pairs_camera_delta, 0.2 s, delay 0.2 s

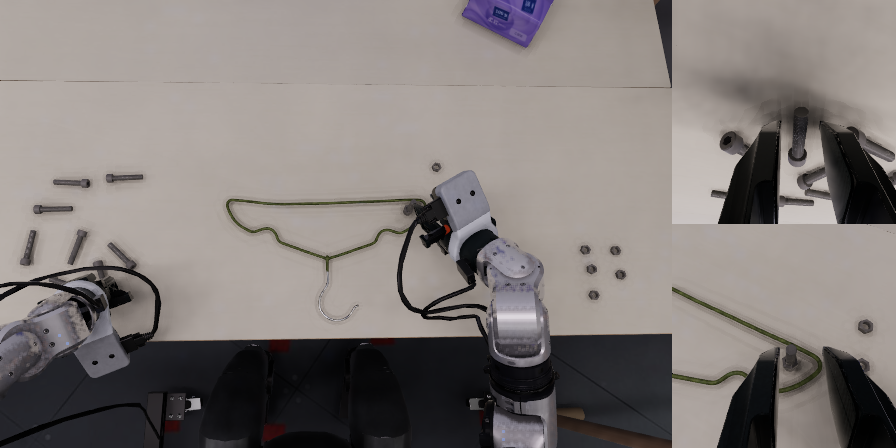R 124 -27 676, -41 -50 77, 87 -47 16, 24. L -322 89 692, -19 -9 98, -93 35 -14, 22. Camera 719, 5 -25 -97

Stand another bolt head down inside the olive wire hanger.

R: position x=+43 y=+14 z=+1 rotation rx=-3.4 ry=+1.4 rz=+6.9 grip=+1 | L: position x=+1 y=+1 z=+0 rotation rx=-0.6 ry=+0.3 rz=-0.2 grip=-22
